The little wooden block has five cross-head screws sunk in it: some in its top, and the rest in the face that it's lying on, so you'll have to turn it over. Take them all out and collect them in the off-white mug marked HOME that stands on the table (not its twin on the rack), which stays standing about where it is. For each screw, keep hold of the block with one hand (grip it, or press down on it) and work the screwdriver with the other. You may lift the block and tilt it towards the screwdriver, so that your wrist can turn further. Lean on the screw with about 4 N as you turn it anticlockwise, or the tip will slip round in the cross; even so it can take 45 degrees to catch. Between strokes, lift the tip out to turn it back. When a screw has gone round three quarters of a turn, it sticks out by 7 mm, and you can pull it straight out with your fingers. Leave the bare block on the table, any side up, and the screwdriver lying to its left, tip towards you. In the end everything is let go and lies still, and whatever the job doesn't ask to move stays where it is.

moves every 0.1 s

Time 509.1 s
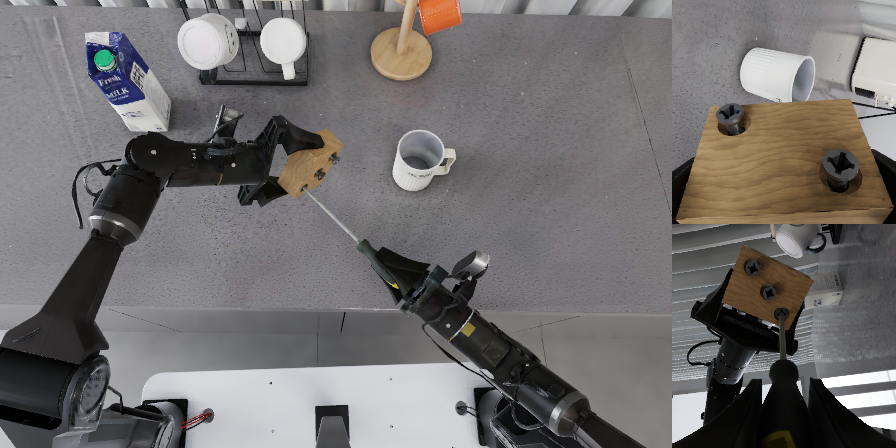C571 R518657289425500566495600495027 L490650324582551526541416535088

R499502500545501458490 L511499491499504499490
R499501500552501451490 L511499491499504498490
R500501501554502449490 L511499491499504498490
R500500501555502449490 L511499490499504499490
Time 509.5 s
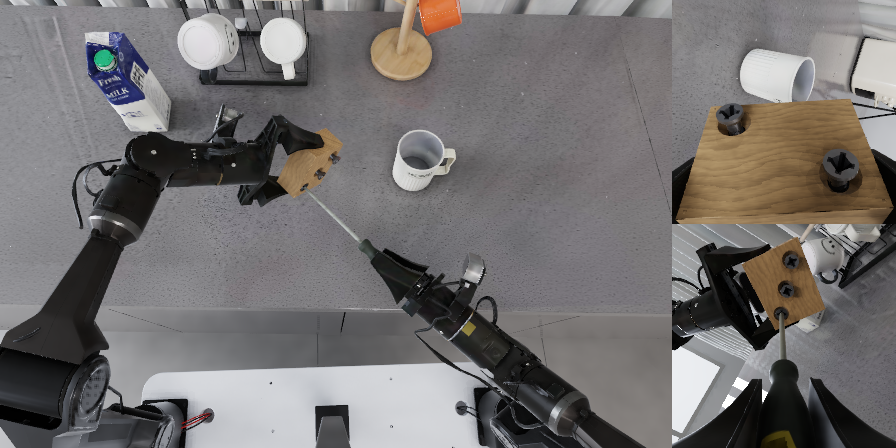C571 R518658290425502566543578546027 L490650324582551527541416534088

R500499501555501449490 L511499490499504499490
R499499501555501449490 L511499490498504498490
R499498500555501449490 L511499490498504498490
R498497500555501449490 L511499490498504498490
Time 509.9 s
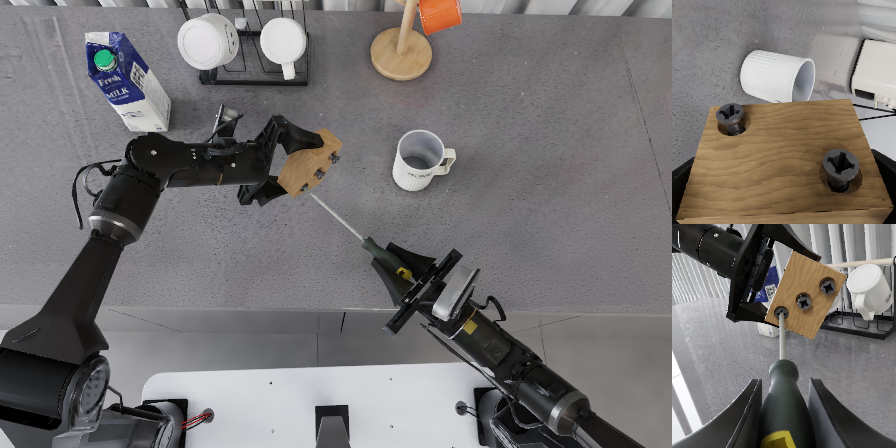C571 R519658291427503568568507573027 L490651324582551527541416534088

R498497499555501449490 L511498490499505498490
R497497499555500449490 L511498490499505498490
R497496499555500449490 L511497490499505498490
R497496498554500449490 L511497490498504498490
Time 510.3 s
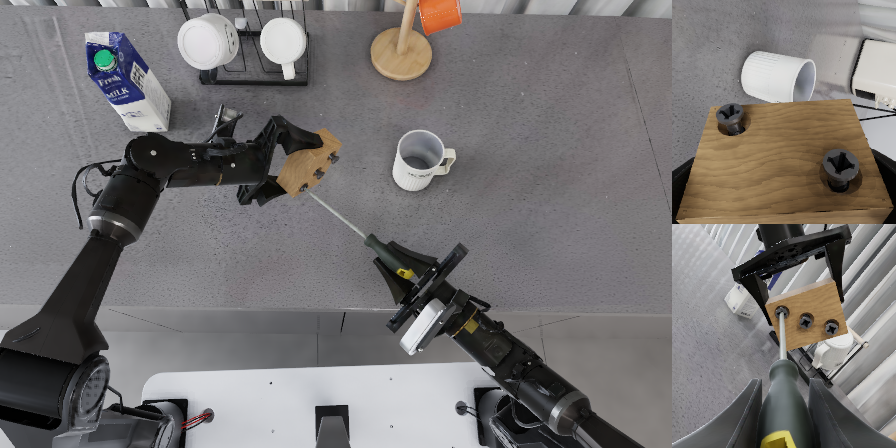C571 R520657291428502569549431553027 L490651325581551527542416534088

R496496498554500449490 L511497490498504498490
R495497497546500456490 L511497490498504498490
R496497497538500464490 L512496489498504498490
R496498497523499479490 L503496496498501497490
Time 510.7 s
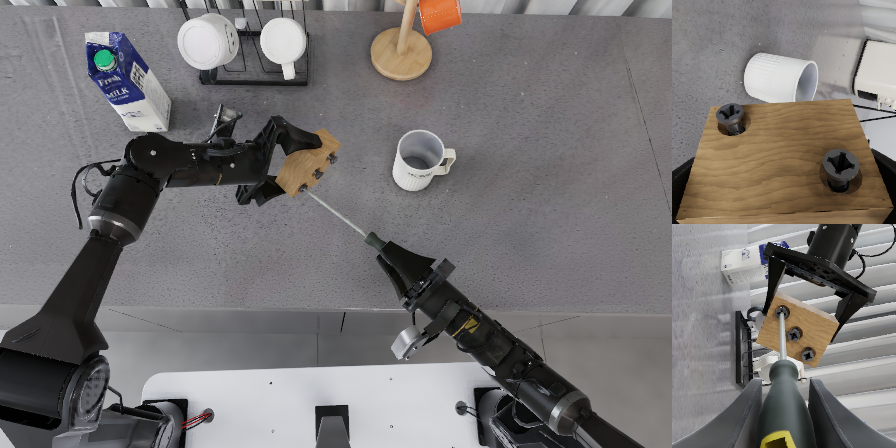C571 R520657291428501570508401509027 L489651325581552528542416534088

R496499497511499490490 L493496503498499497490
R496499498503499497490 L484496509498496497490
R497499498 L477495513499494497490
R499500500494499505490 L483495511499495498490
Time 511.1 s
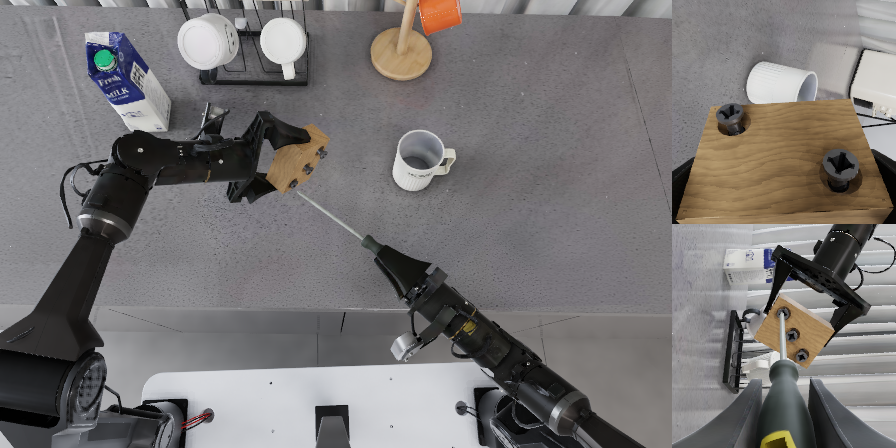C571 R518656290427500568502400503027 L484651327580551530540416537088

R500500501489500510490 L493496506500498498490
R500500501476499522490 L500496502
R501501502465499532490 L504496499
R501501502454499542490 L504496499
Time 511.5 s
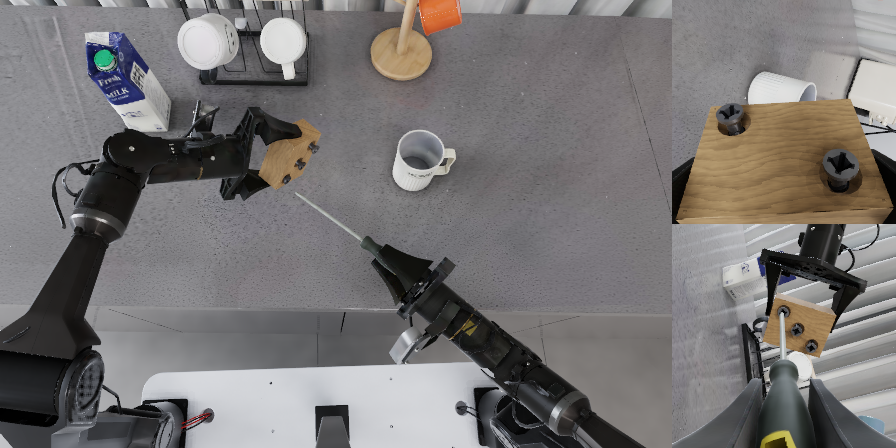C571 R518656290426501567524407527027 L482651328580551532539416538088

R500502501449498547490 L505496499
R500503501446498549490 L505496499
R501504502445498550490 L506496499
R500504501445498550490 L506496498
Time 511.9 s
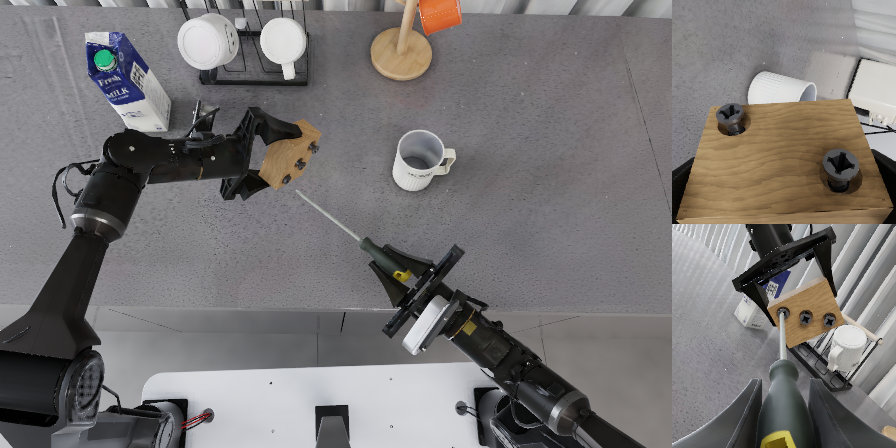C571 R518657290425501567561459568027 L482651328580551532539416538088

R500504500445498549490 L507496498
R500503500445498549490 L506496498
R500503500445498550490 L506496499
R499503499445498549490 L506496499
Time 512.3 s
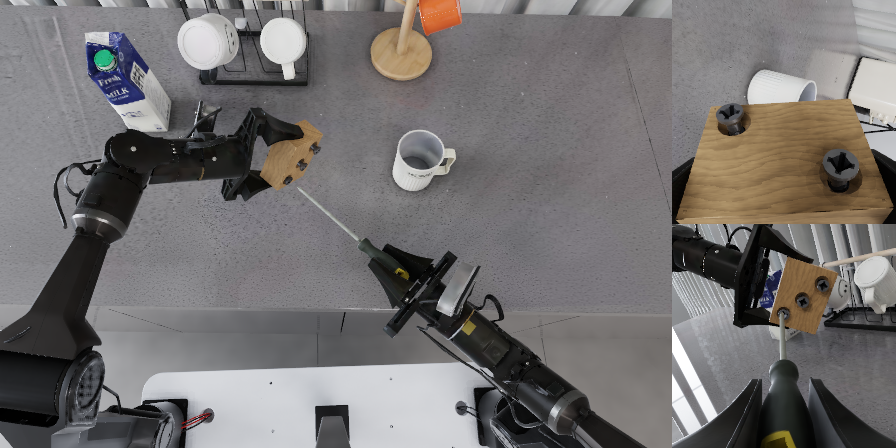C571 R518657290425501566561538569027 L483651328580551531539416538088

R499503499446498549490 L506496499500502498490
R499502499446498549490 L506496499
R500502500446498549490 L506496499
R500502500449498546490 L505496500
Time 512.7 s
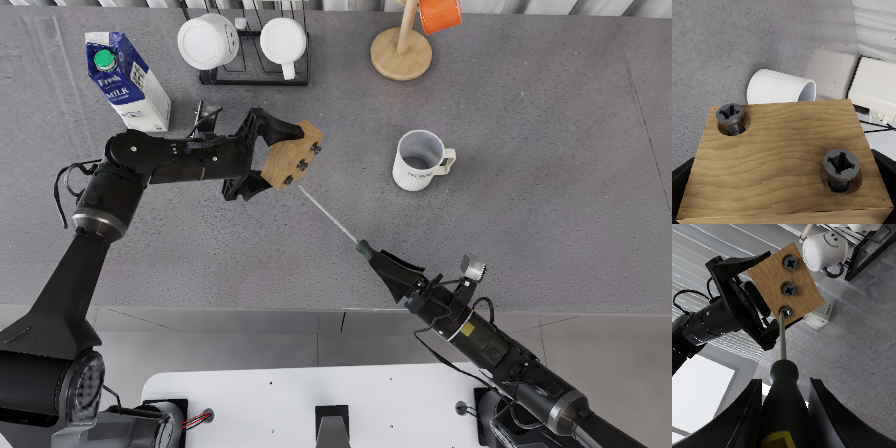C571 R517657289424500565524593528027 L483651328580551531539416538088

R500501499452498543490 L506496500
R500501499463498533490 L506496500
R500501499473499524490 L506496500
R500500500485499513490 L506496499
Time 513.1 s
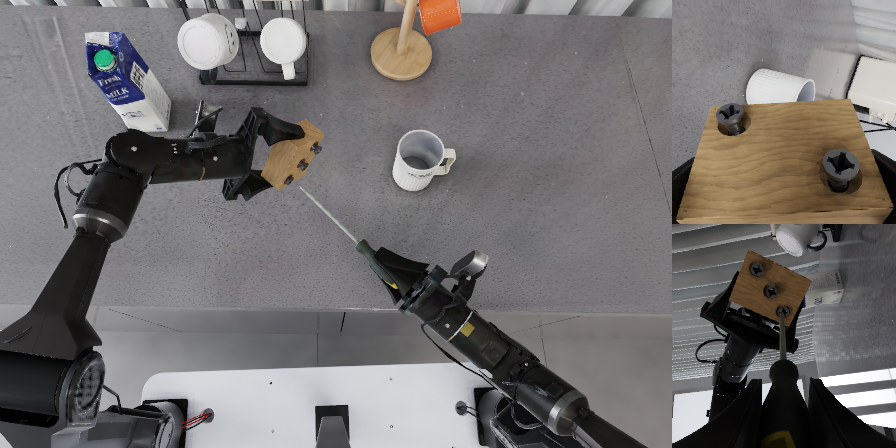C571 R517657289424499565489599488027 L483650328580551531539416538088

R500500500493499505490 L505497499
L504498500
L503498500
L503498500
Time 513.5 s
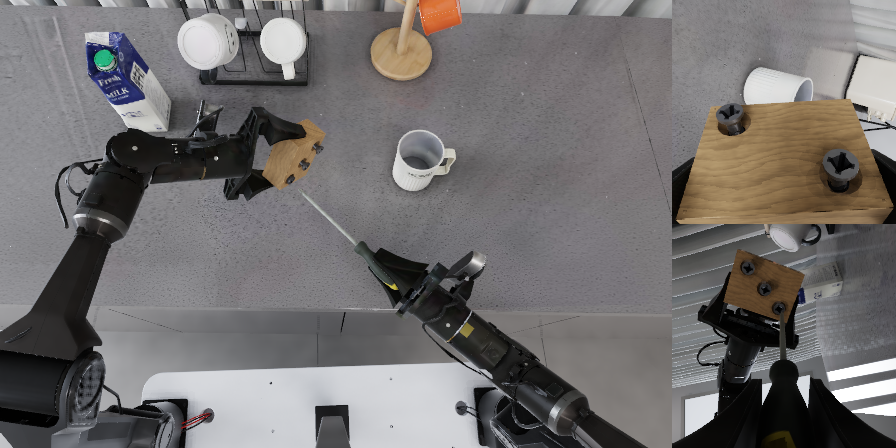C571 R517657289424500564486598483027 L484650328581550531538416537088

L503499500
L503499500
L503499500
L503499500
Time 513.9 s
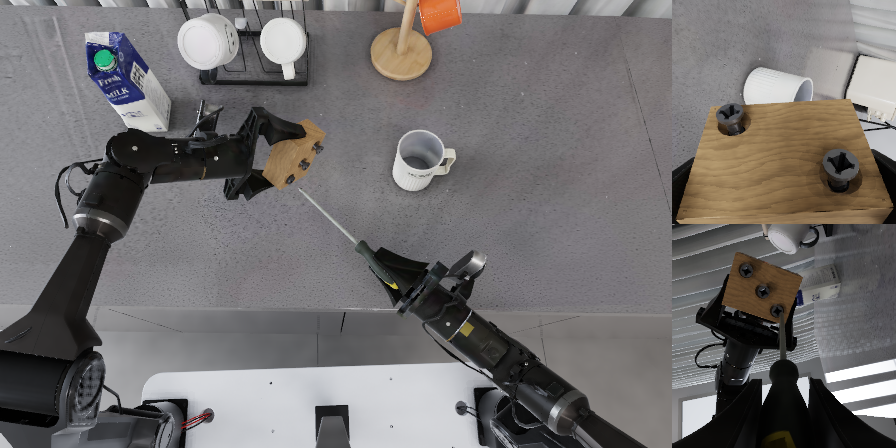C571 R517657289424501565486598483027 L484650328581550531538416537088

L503499500
L503499500
L502500500
hold
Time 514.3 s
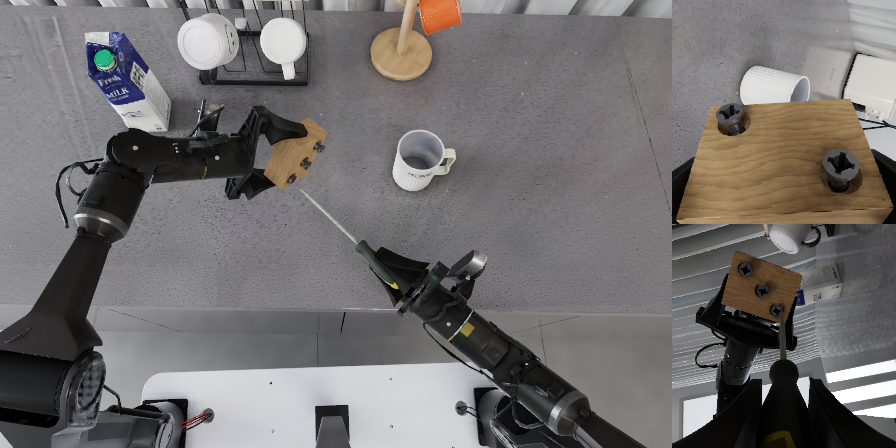C571 R517657289424500565486598483027 L485649328581550531538415537088

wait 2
L500503500
L501505499499501501490
L501506498
L501506498
L500505498
L499505498
L499505499
L499505499
L499505499
L499505499
L499505499
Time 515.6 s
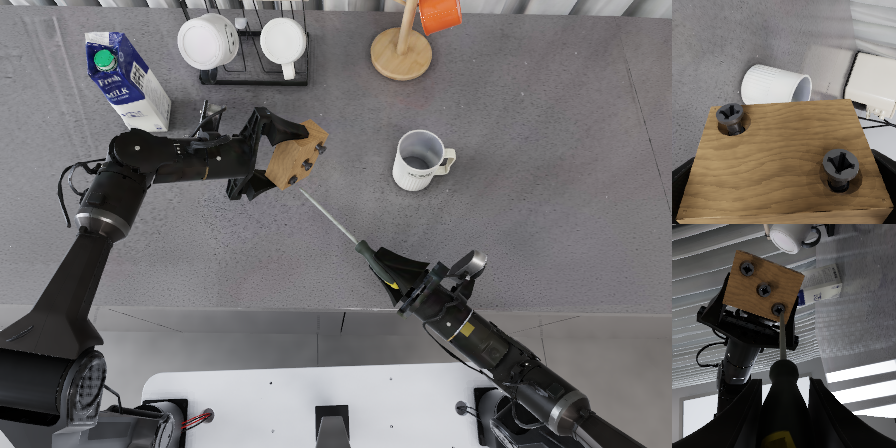C571 R517657289424500565486598483027 L485650327581550530538415537088

L499504499
L499503499
hold
hold
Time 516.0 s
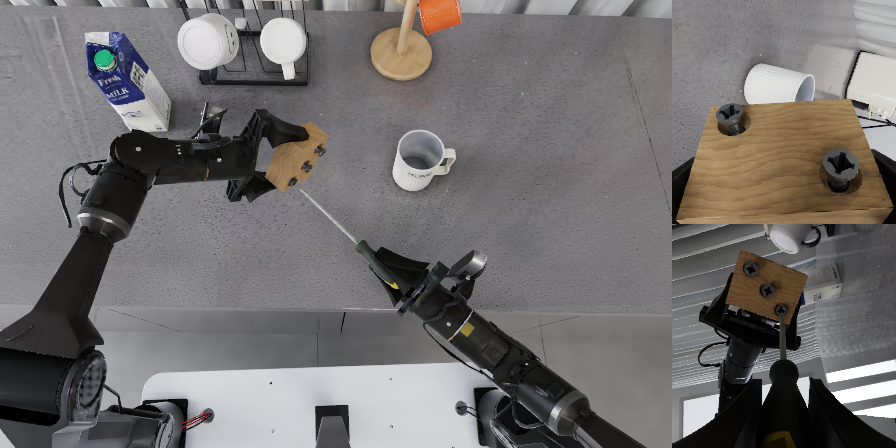C571 R517657289424500565486598483027 L485651327581550530538416537088

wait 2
L502500498499501500490
L504500495
L507500493499502500490
L510500492499503500490
L518499487499505500490
L524499482499507500490
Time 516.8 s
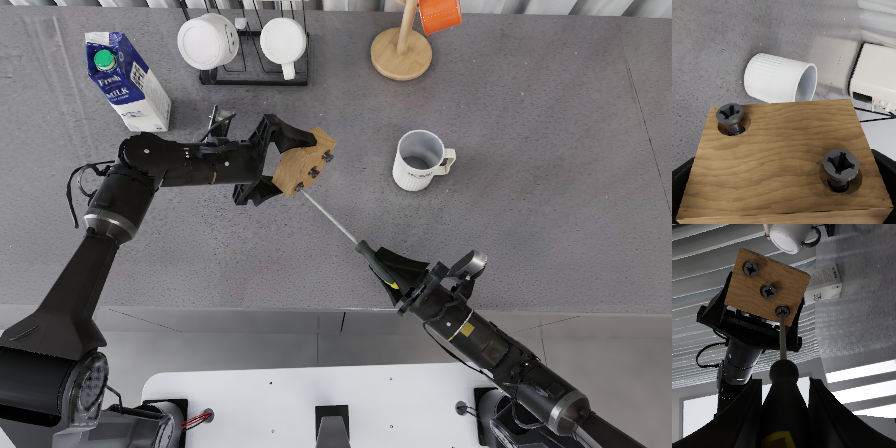C571 R517657289424500565486598483027 L488651325582551527540416536088

L519499486499506500490
L514499488499505500490
R499500499509500493490 L512498488499505499490
R499500499517500486490 L512498488499505499490
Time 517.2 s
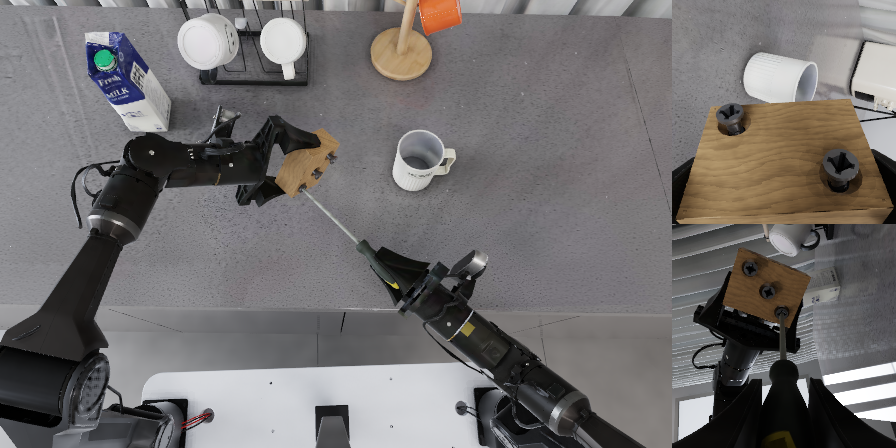C571 R518657289424501565490599487027 L489652325582551527541416535088

R500500500532501472490 L512498488498505499490
R500500500543502462490 L512498488498504499490
R500500501550502455490 L512498488498504499490
R500499501552501453490 L511498489498504499490
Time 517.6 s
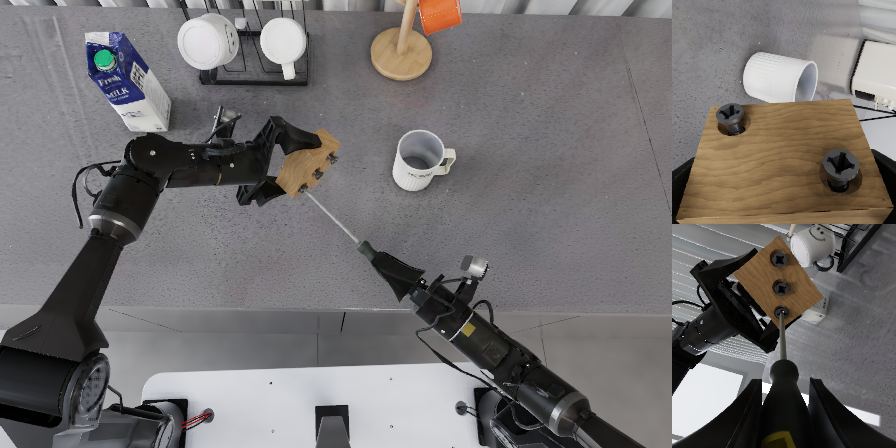C571 R518658290425503566530590531027 L489652325582551527541416535088

R499498501552501453490 L511498489498504499490
R499498501553501452490 L511498488497504499490
R499497501554501452490 L511498488497504499490
R499497501553501452490 L511498488497504499490
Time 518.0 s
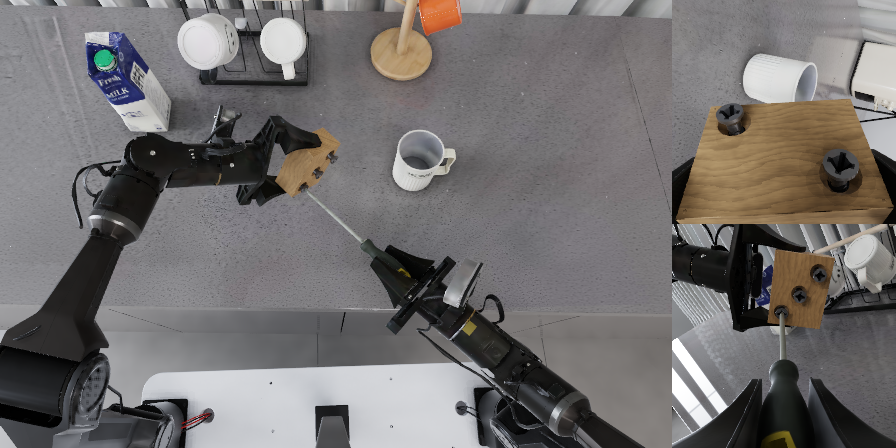C571 R519658290426504567564534569027 L489652325581551528541416535088

R498496501553500452490 L511498488498505499490
R498496500553500453490 L511498488498505499490
R498495500553500453490 L511498488497504499490
R497495500552500452490 L511498488497504498490
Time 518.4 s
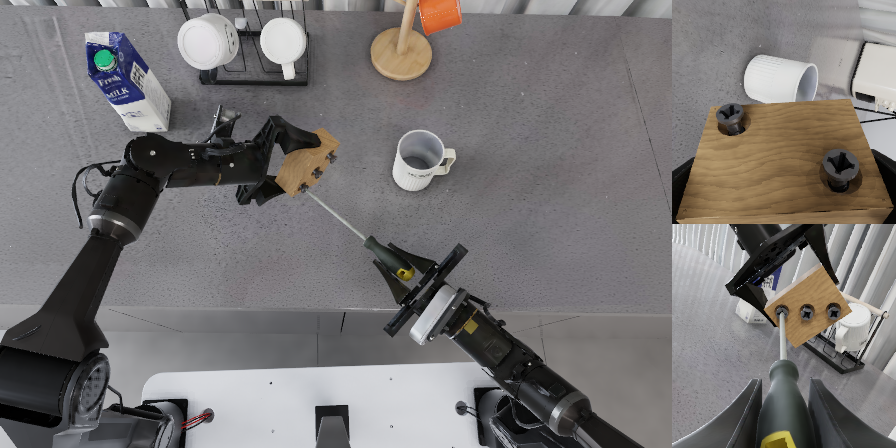C571 R520658291428504569561457566027 L489652325581551528541416535088

R496495499544500460490 L511498488497504498490
R496496499536499468490 L511498488497504498490
R496496498521499482490 L502497494497502498490
R496497498510499492490 L493497501497499498490
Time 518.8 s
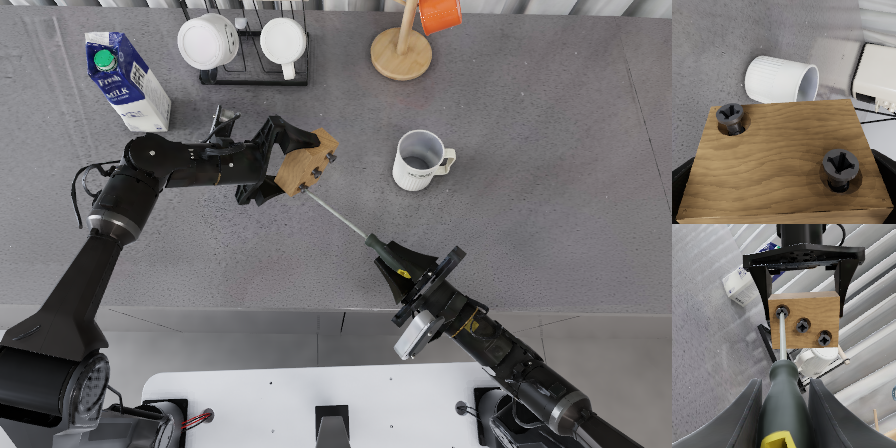C571 R520658291428503569538418543027 L488652325581551528541416535088

R496497498504498498490 L484497507497496498490
R496498498 L476497513498493498490
R497498499 L478497515500493499490
L482497514501494500490
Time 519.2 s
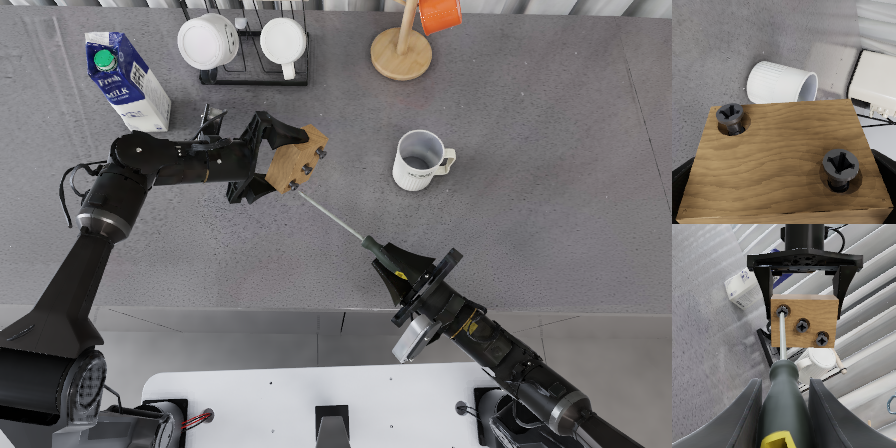C571 R519657290427502568536416541027 L484651327581551530538416538088

L489497509501496500490
L493497507
L494497506
L494497506
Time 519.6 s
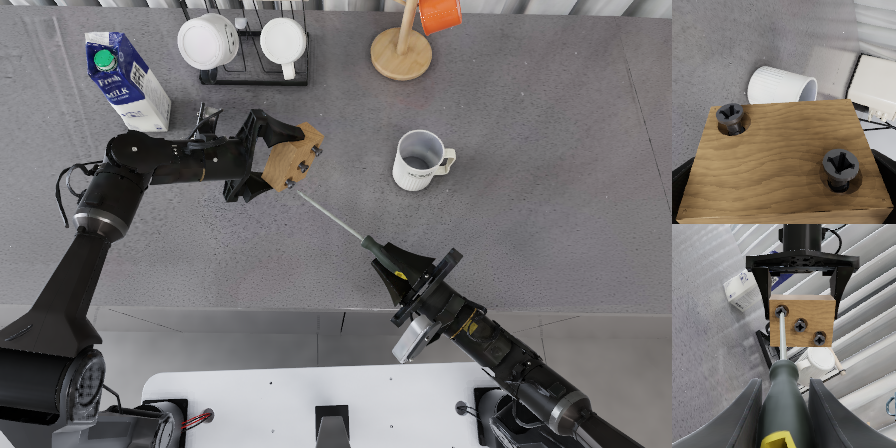C571 R518657290426502568536416541027 L483651327581551530538416539088

L494497506
R501501501 L494497506
R501501501 L494497506
L496497505
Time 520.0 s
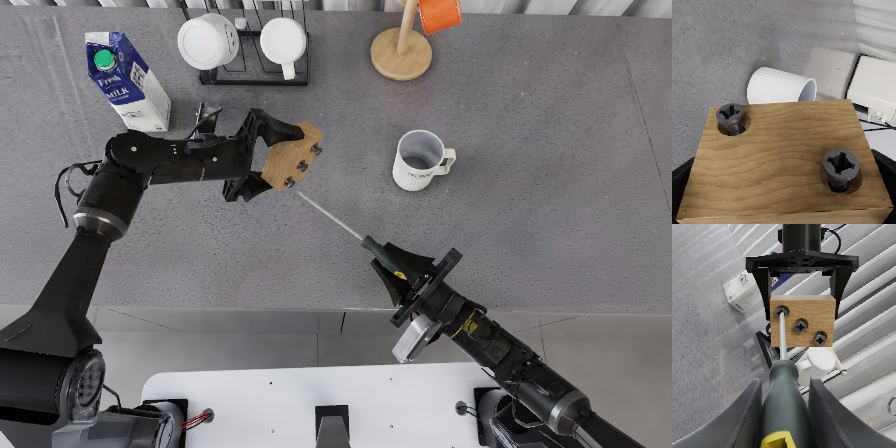C571 R518657290426501567537417542027 L483651328581550531538416539088

L497498504
L498499503
L498500502
L498500502
L498500502
L498500502
L498500502
L499500502
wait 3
L493500502500498500490
L487501504499496501490
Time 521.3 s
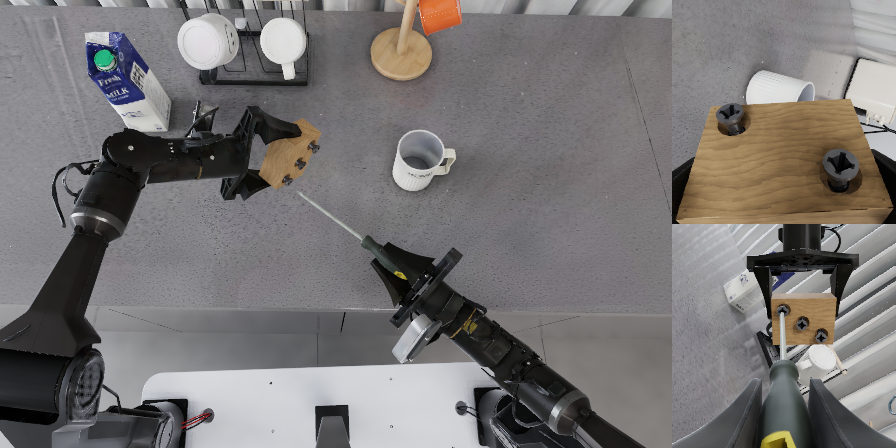C571 R518657290426502567537417542027 L482651329580550532537416539088

R497502504497500501490 L471502506499491502490
R494503508494500503490 L458504506498487502490
R487506518487499507490 L444505505498483503490
R481508526482498511490 L436506504498480504490
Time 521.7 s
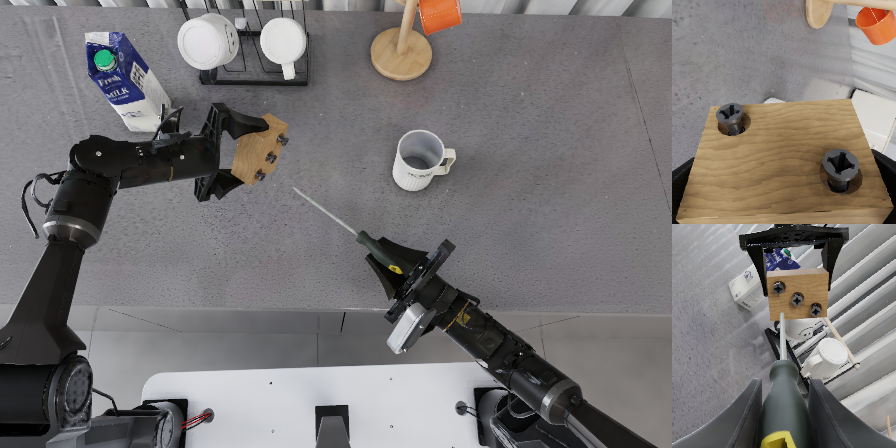C571 R516659294426506567540423550027 L468652331574552542532417547088

R476514534476497515490 L443505502498482504490
R474518538473497517490 L453506499498485503490
R478519534475497515490 L468505498499489502490
R482516528479498513490 L478505497499492502490
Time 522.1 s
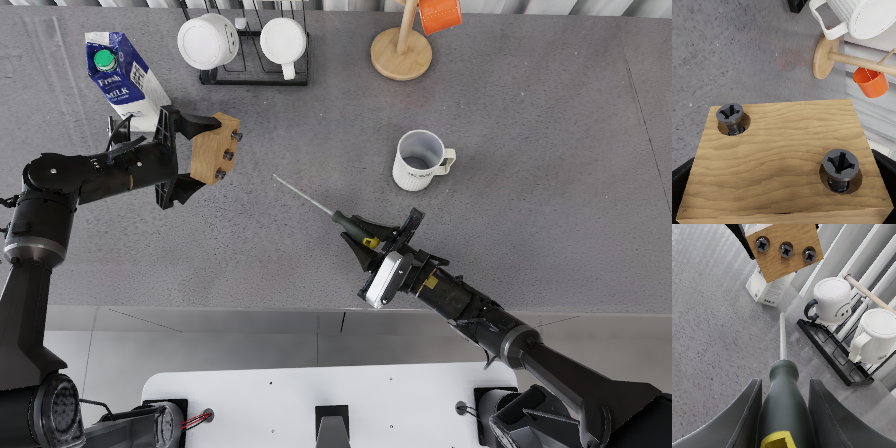C571 R507667306424514563549449571027 L453652331565554553525419553088

R488510518486499510490 L486505498499495502490
R492504512491499508490 L489504498499496502490
R496498507496499505490 L493504499499498502490
R498495505498499504490 L495505499
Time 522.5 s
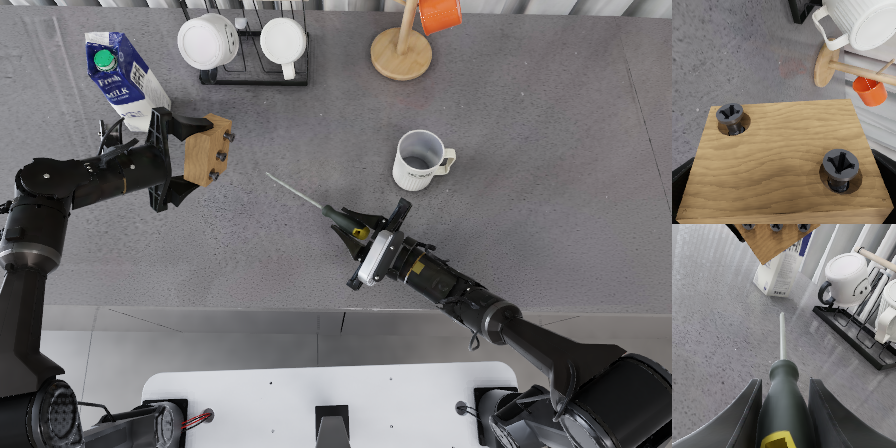C571 R504672310422518560552463577027 L451652331564555554524419554088

R500492502 L497504499
R501490500 L498504499
R501489499503500501490 L498504499
R502489499503500501490 L498504499
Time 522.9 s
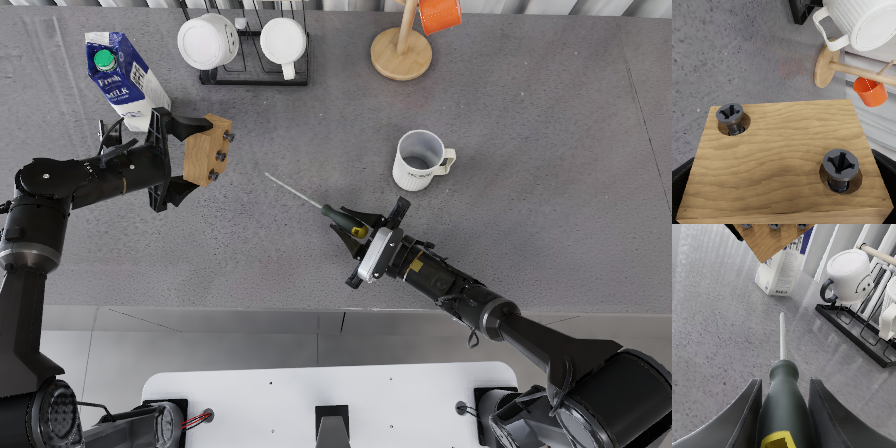C571 R504673310422518560552465578027 L451652331563555554524419554088

R501489499503500501490 L498504499
R501489499503500501490 L498504499
R502489499504500500490 L498503500
R502489499504500500490 L498503500
R502489499503500501490 L498503500
R502489499503500501490 L498503500
R502489499503500501490 L498503500
R502489499504500500490 L498503500
R502489499504500500490 L499503500
R501490499503500500490
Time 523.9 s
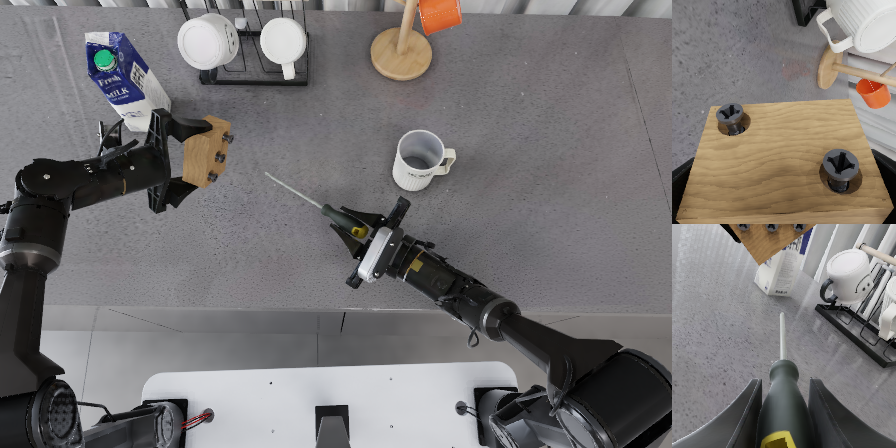C571 R504673310422518560552466578027 L450653330563556554525420554088

R501490499503500500490
R501490499503500500490
R501490499503500500490
R502490499503500500490
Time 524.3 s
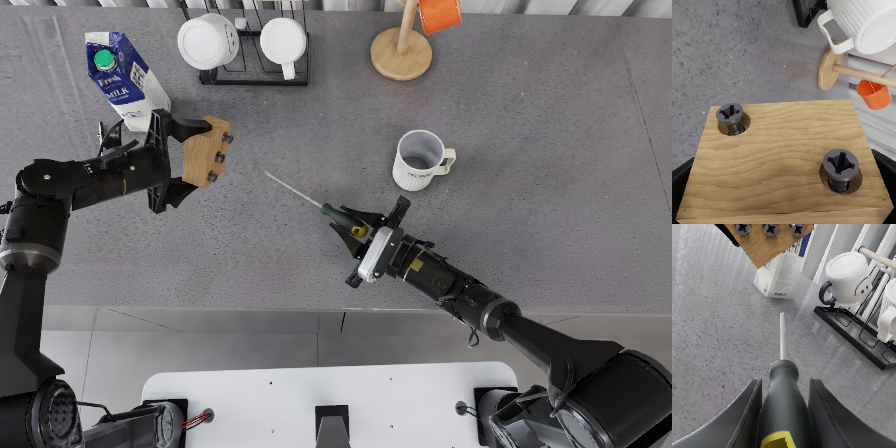C571 R504672310422517560552465578027 L450653331562556554525420554088

R502493499
R502494499
R502495499
R502495499
R502495500
R502495500
R502495499
R502495499
R502495499
R502495499
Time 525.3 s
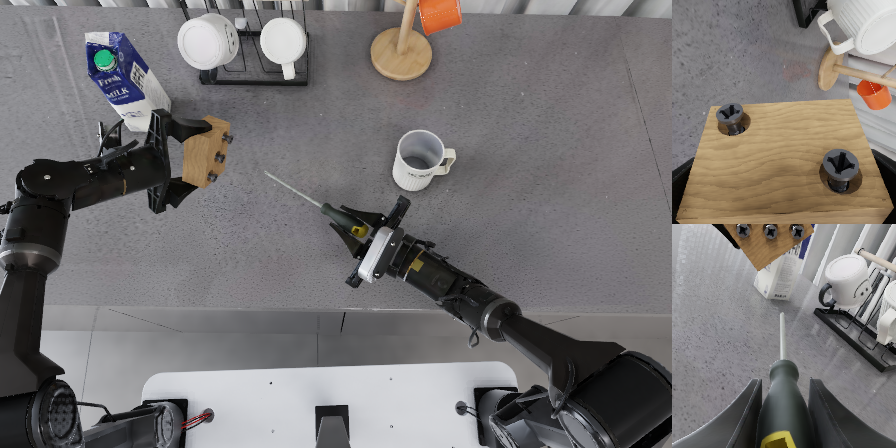C571 R504671310422517560552465578027 L450653331562556554525420554088

R502495499
R501496500
hold
hold
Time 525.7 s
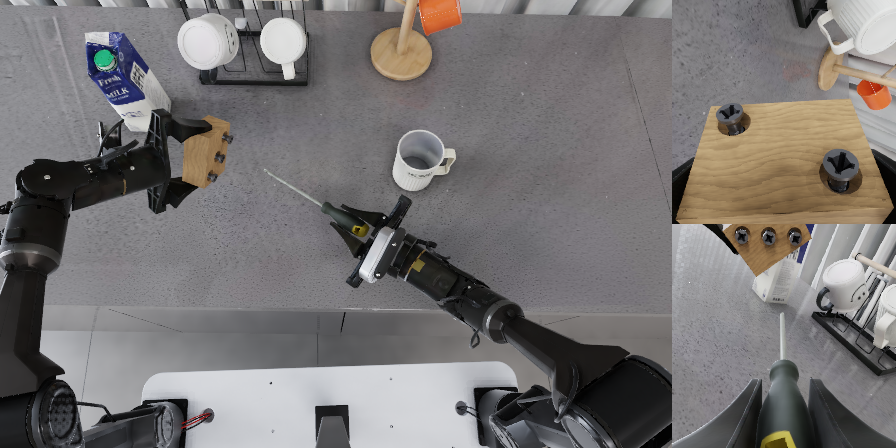C571 R504670310422516560552464577027 L450653331562556554525420554088

R498505504497500501490
R496509508494500503490
R491523518485500507490
R486536526478500511490
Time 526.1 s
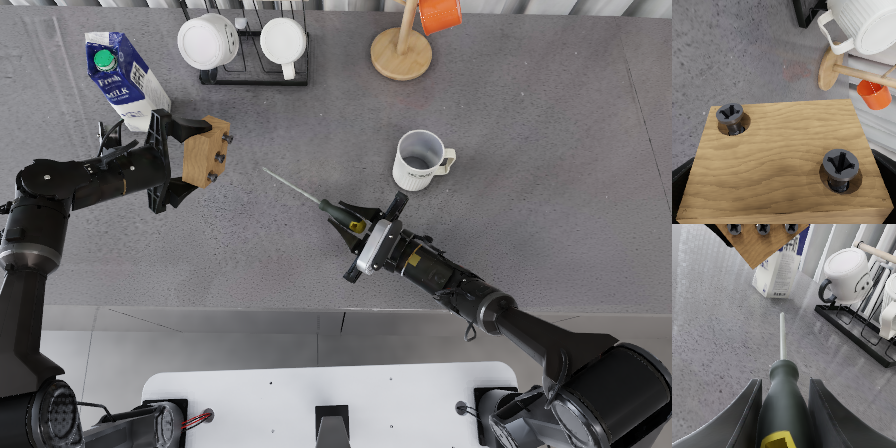C571 R502674314422519559554473580027 L450653331562556554525420554088

R486541525477500512490
R488541520480500511490
R492530511487500508490
R495521506493499506490
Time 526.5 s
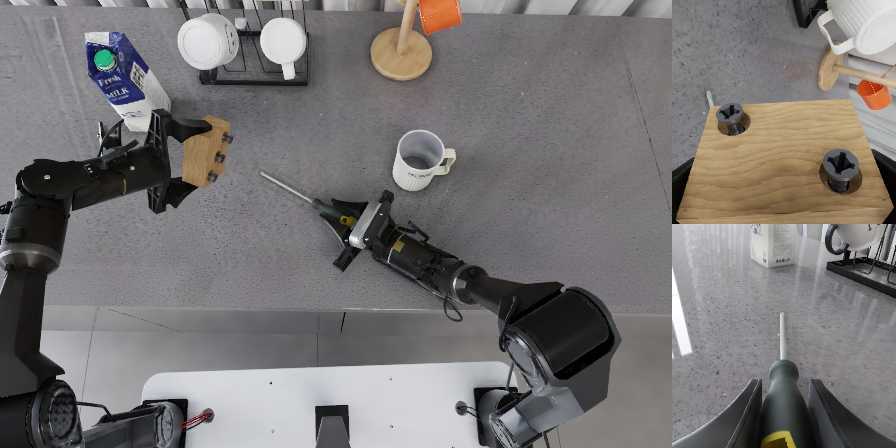C571 R499688320421525556556495582027 L450653331562556554525420554088

R497511503497499505490
R498505502499499504490
R498503501
R498501500
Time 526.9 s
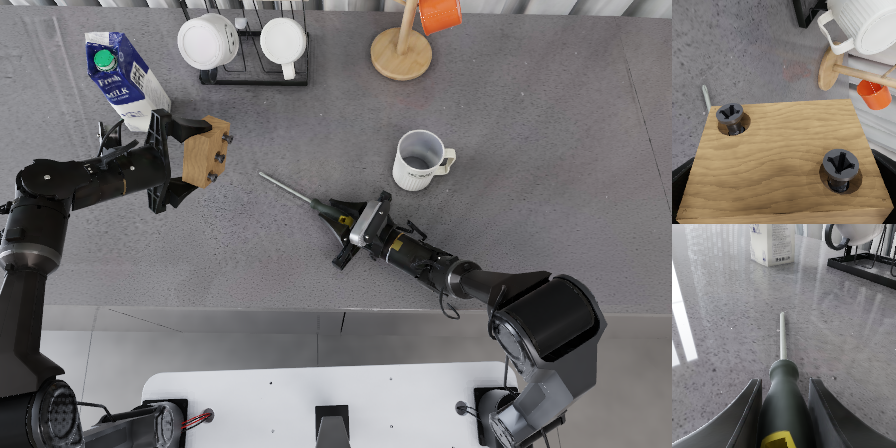C571 R498690321420523555556498583027 L450653331562556554525420554088

R499501499
hold
hold
hold
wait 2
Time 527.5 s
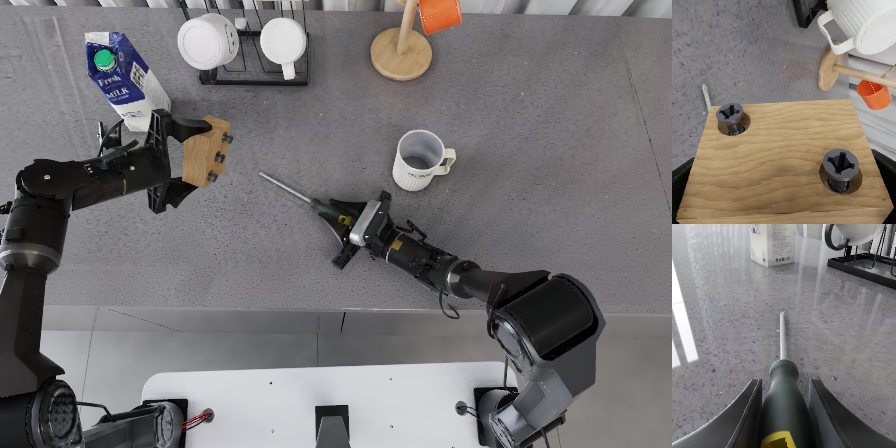C571 R498690321420523555556499583027 L450653331562556554525420554088

hold
hold
hold
hold
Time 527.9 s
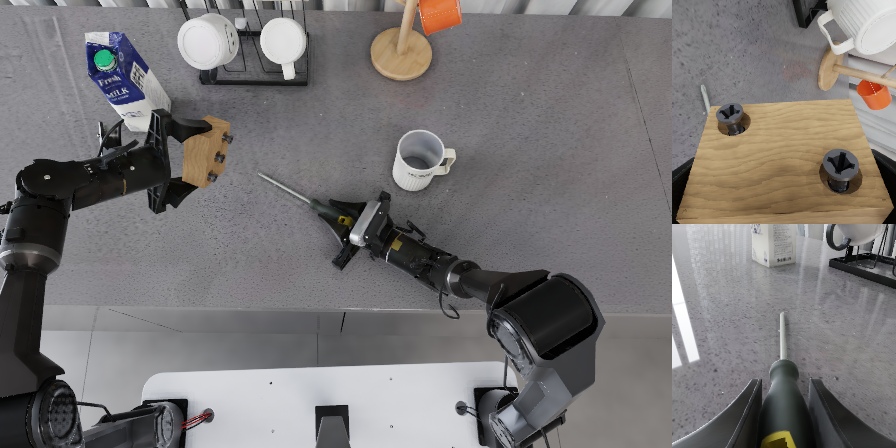C571 R498690321419523555556499583027 L450653331562556554525420554088

hold
hold
R500500499499500500523
R500500499499500500523
R500500500500500500519
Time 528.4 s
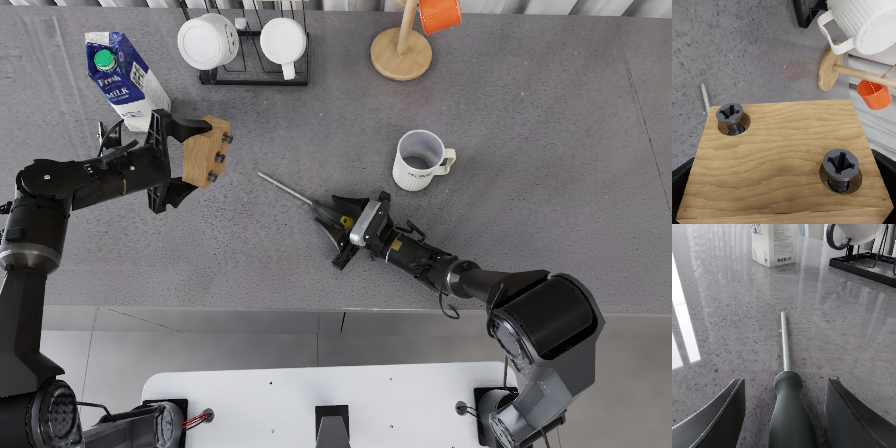C571 R498690320419523555556499583048 L450653331562556554525420554088

hold
hold
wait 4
R502494498499501501500
R504487497498501502500
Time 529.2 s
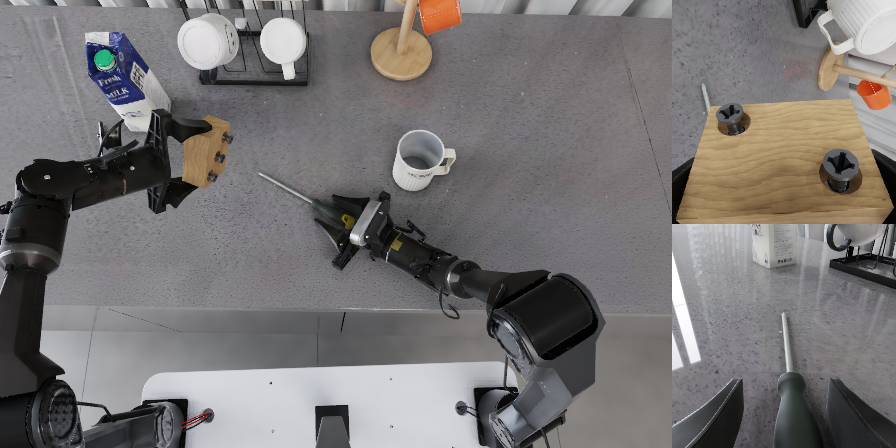C571 R498689320419522555556500583049 L450653331562556554525420554088

R508469492494504507500
R511454488490506512500
R510438484479509525480
R507430481471511537480
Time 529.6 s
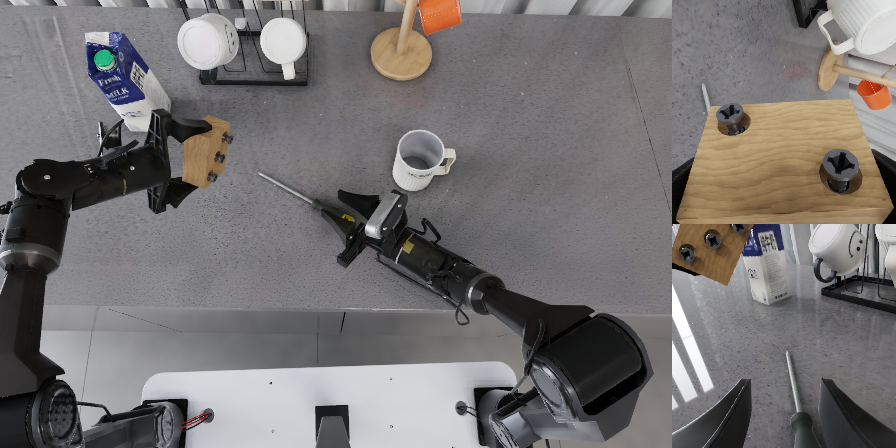C571 R501672317420514558560521577035 L450653331562556554525420554088

R502439485469510539490 L507499498500502500490
R498451490470508537500 L513499496500504500490
R496470496477505527500 L530500491500509500490
R495480500483504519500 L546500485500513500490
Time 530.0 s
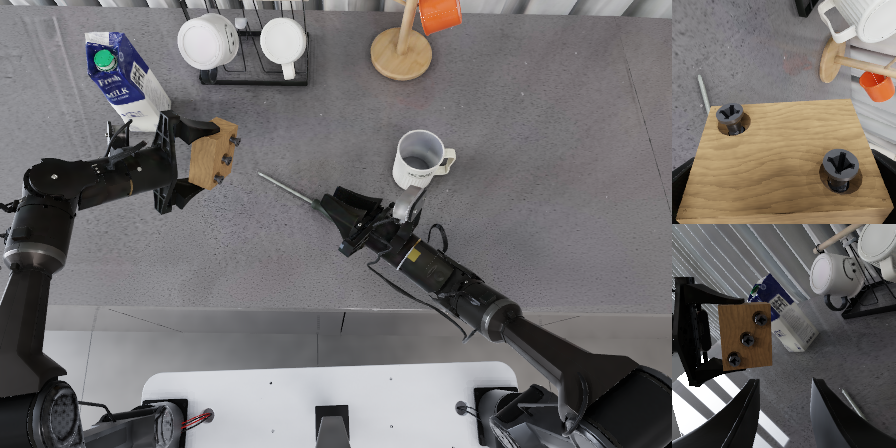C571 R500656314422502563550563559030 L455654329565556551527420553088

R495486502490502512500 L560500477500518500490
R496490502493501508500 L566500472500520500490
R497494502496501504500 L558500473500517500490
R497496501 L548500475500515500490
